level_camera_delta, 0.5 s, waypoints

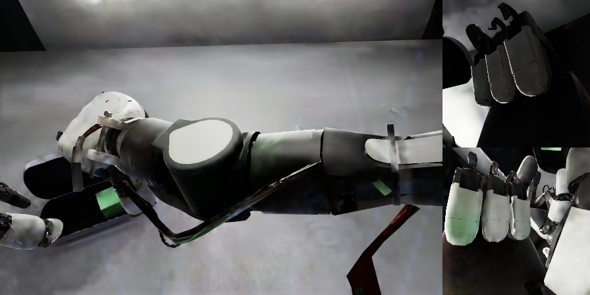R -147 418 238, -17 98 -8, 70 6 -71, 37, tips 17 99 81, 18 37 87, 22 76 16, 40 75 8, 57 72 -1. L -282 471 225, 54 53 66, -80 6 60, 55, tips 32 -109 76, 34 -27 79, 18 -74 12, 32 -73 -2, 46 -74 -15. Camera 497, -4 81 58, 100 5 0

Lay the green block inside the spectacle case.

R629514581509434494520t499506501i499494501 L500500500500500500499i500500500
